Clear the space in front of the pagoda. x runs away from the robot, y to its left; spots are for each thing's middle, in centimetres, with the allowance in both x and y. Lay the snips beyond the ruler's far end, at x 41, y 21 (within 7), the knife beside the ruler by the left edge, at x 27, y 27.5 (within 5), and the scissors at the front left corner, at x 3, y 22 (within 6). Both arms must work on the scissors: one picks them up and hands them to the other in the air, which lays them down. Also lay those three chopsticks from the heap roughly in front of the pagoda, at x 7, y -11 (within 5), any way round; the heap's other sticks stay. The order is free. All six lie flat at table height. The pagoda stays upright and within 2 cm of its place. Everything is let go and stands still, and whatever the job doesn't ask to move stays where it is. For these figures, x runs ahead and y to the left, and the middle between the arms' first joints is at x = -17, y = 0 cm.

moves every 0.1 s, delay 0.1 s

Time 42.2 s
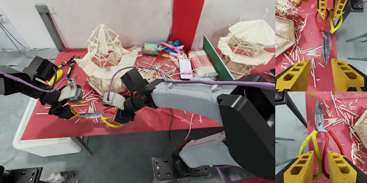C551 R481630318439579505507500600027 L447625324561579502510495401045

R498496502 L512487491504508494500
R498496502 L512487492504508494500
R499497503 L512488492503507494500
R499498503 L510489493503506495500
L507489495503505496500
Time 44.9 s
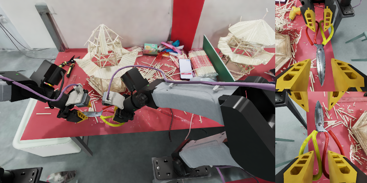C551 R480629319437578506507498600027 L457624320568573498496501400045

L497526502496496503500
L497524502496496503500
L498520502497496503500
L497517502497497503500
L497516501497497503500
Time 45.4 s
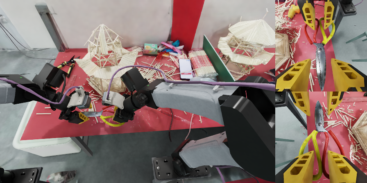C551 R480629319437578506507498600027 L457627321568573498497501400045

L497516501496497504500
L497516501496497504500
L497514500497497503500
L497509501498497503500
L498504501
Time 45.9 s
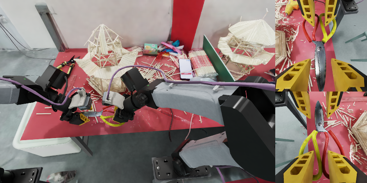C551 R481629319438578506507498600027 L456631320567574497499498400045

L499501502
hold
hold
hold
L501500500500500500460
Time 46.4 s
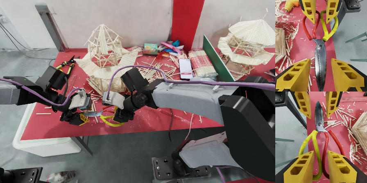C551 R481629319438578506507498600027 L456632321566575498500498400045

L501499500500501499460
L501499501501501499475
L501499500500501499476
L501499500500501499476
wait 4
R500500499500500500515
R500500499499500500515
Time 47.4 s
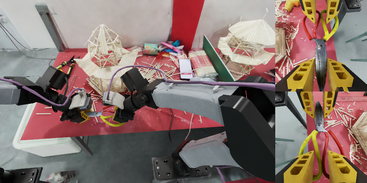C551 R481629319438578506507498600027 L456632321566575498500498400025

R500500499500500500514
L501497499
L501496499
L501497499
R507490499 L501497500
R512479499 L501497500
R520470499 L501497500
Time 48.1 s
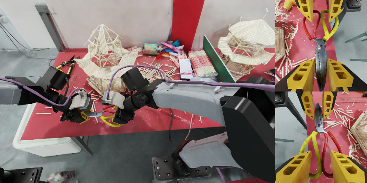C551 R481628319437578507508498600041 L456632321566575498500497400025

R526466501 L501497500
R533477504497501496500 L489498498501499500490
R538491505495504493500 L477500496501498501490
R541503507493505491500 L464501492500497501490
R541508509493506491500 L455503488500496502490
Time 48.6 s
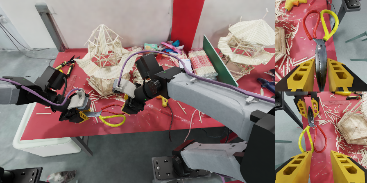C551 R492618326440578515517495598041 L453632321566575499501498400025

R540508513494507492495 L454504485499497502490
R538510515495507492495 L455505482
R538512517494507491494 L455506481498499502490
R538513518494507490500 L455507479
R539513519494508490500 L456506478498500502490
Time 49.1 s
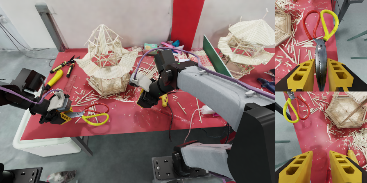C551 R507620334448583520532497595035 L435632320565576505508500400025

R540513519494508490500 L457506476497500502490
R540514519493509490500 L457507475497500501490
R539514520493509490500 L458507473496501501490
R539515520492509491494 L459507472496501501490
R539515521492509491494 L462506470495502500490
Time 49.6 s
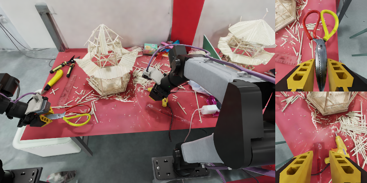C551 R522623345459588525547496588033 L415633318562578511515502401025

R539515521492509491494 L463506470494502500490
R538515521491509491500 L464507470493502500490
R537515520491509492500 L472513473493503500490
R538516520490510492500 L478517477493504501490
R538517520490510493500 L489520480493505501490
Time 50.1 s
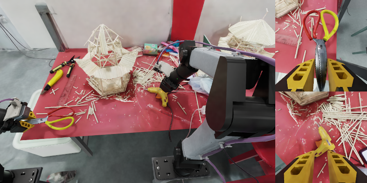C551 R536626357471591528559494580026 L399636313561578515519504402025

R537518520489511493500 L496523482492504501490
R537518519488512493494 L500525483492503502490
R535518518488512494494 L501528484492501502490
R525516508489509496500 L502523484492501502490
R523516505489508496500 L502516485493501501490
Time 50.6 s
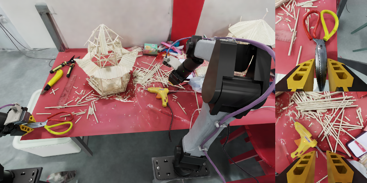C551 R550629370482594528570493571021 L397642312560579512516504401025

R520516503488508497500 L501510486493500501490
R521516506489508497500 L502509484492500500490
R518516502489507497500 L504509482491500500490
R516516497489506498495 L504508482491500499490
R513515496489505498495 L504507484491500499490
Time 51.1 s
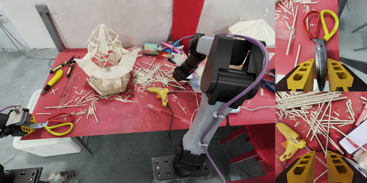C551 R556631376487596526575492565020 L397644312559580512515504401025

R512515496490504499500 L502504489493500499490
R511515495490504499500 L502501491495500499490
R510515495490504499500 L502500493496500500490
R510515495490504499500 L502500495
R510515495490504499500 L501500497
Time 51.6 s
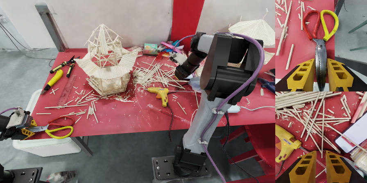C551 R559631379489596525578493562017 L397646309560580508515499401025

R509515493490503499500
R507515491490502499500
R504514490491502500500
R503514489491501500500
R503514489491501500500
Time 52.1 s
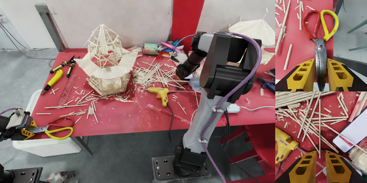C551 R561632380491597524579493561017 L397646308560580507515497401025

R503514489491501500500
R503512490492501500500
R502507493495501500500
R501502497
hold
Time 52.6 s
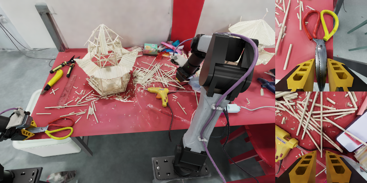C551 R562635377491598517580497560017 L397646308560580507515497401025

hold
hold
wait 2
R497508504 L500499501501500500516
R495515509 L500499501501500500516
R494521510 L498489500501500500514
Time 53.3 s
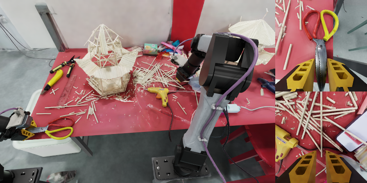C551 R562636377491598516580498560017 L397646308560580507515497401032

R496523511 L495478500
R496519510503499499500 L493469500
R496517508503499499500 L491466502
R495516505 L493469501
R494516501 L495476498
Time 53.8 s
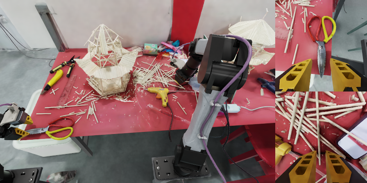C551 R563642379491598515581498558017 L396638308559580508517497402039

R493514499 L496480497
R493511499 L495482499
R493509499 L495483501502502501500
R493509499 L495483502503502501500
R493509498 L495484502503502501500
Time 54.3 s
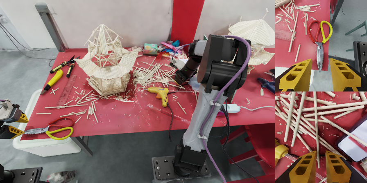C551 R563643380491598516581498558017 L395633307560580506517494402039

R493509498 L494484502503502501500
R494507498 L494485502503502501500
R496504499 L495488502504502501500
R499502501 L496491502504502501500
R500500501 L496492503504502501500
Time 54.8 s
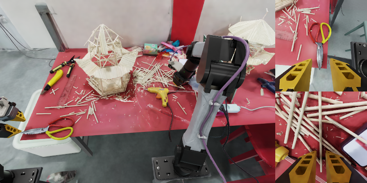C551 R561646379491598516580498559017 L395630307561579506517494402039

L496493504504502501500
L496493504504502501500
L496493504504502501500
L496495504503502501500
L498497502
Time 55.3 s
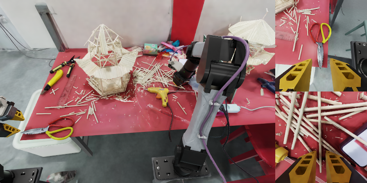C551 R561646379491598516580498559017 L394629307560580506516496401039

hold
hold
hold
hold
hold
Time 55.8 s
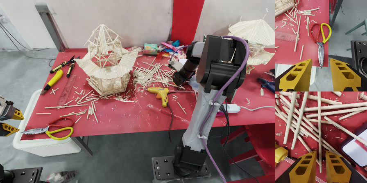C551 R561646379491598516580498559017 L394628308560580507515497401039

R500500499500499500483
R500500500500500500483
R500500500500500500495
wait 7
R500488500500497500497
R500476499500494500497
R500462500501491500497
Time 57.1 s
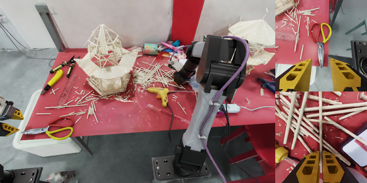C551 R561645379491598515580498560003 L394628308560580507515497401039

R500449502502489500497
R498443497502488500497
R494440490502487501497
R487448475502487501497
R481454466502487501497
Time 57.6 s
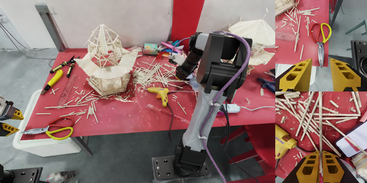C551 R561635379490599513573498568003 L394628308560580507515497401039

R476466460503486502497
R473480455501486502497
R473489456501486502497
R473491460502487503497
R472489466505487503497
